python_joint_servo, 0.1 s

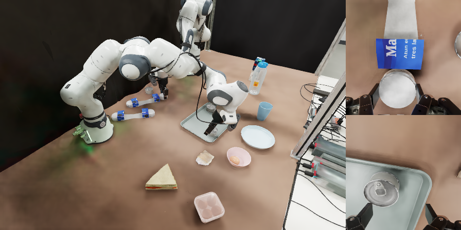R joints 23 46 12 -81 1 110 27, 522 -151 56, -35 -3 -94, 8 -100 0, 88. L joints -53 26 -29 -131 27 150 17, 56 9 24, 0 1 -100, -86 51 0, 63. Camera 807 -897 801, -46 62 -64, 81 59 0
right.servo_j([0.398, 0.802, 0.207, -1.418, 0.013, 1.915, 0.464])
right.gripper.move(0.088)
left.servo_j([-0.924, 0.446, -0.510, -2.289, 0.467, 2.620, 0.302])
left.gripper.move(0.063)

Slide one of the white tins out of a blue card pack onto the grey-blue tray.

right.servo_j([0.354, 0.631, 0.211, -1.696, 0.011, 2.040, 0.395])
left.servo_j([-0.855, 0.358, -0.586, -2.323, 0.379, 2.583, 0.383])
left.gripper.move(0.023)
